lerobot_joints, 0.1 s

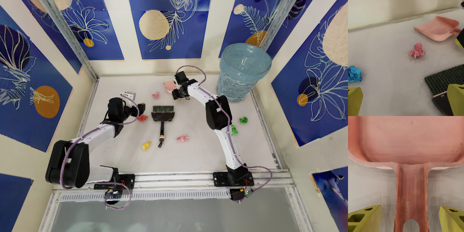R joints 26 143 121 -39 3 7, 542 -48 27, 46 17 -87, 33 -94 -1, 54. L joints -10 79 36 18 9 4, 401 209 146, 85 -30 -43, -33 -95 1, 83. Camera -108 -5 846, 51 0 -86, -2 -100 -1
{"right_j1.pos": 26.0, "right_j2.pos": 142.6, "right_j3.pos": 121.1, "right_j4.pos": -38.8, "right_j5.pos": 2.6, "right_j6.pos": 7.0, "right_grip.pos": 56, "left_j1.pos": -9.7, "left_j2.pos": 79.2, "left_j3.pos": 35.9, "left_j4.pos": 18.5, "left_j5.pos": 8.7, "left_j6.pos": 3.7, "left_grip.pos": 86}

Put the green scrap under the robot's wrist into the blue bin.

{"right_j1.pos": 25.7, "right_j2.pos": 138.7, "right_j3.pos": 120.8, "right_j4.pos": -42.2, "right_j5.pos": 3.4, "right_j6.pos": 6.8, "right_grip.pos": 57, "left_j1.pos": -9.7, "left_j2.pos": 79.2, "left_j3.pos": 35.9, "left_j4.pos": 18.5, "left_j5.pos": 8.7, "left_j6.pos": 3.7, "left_grip.pos": 85}
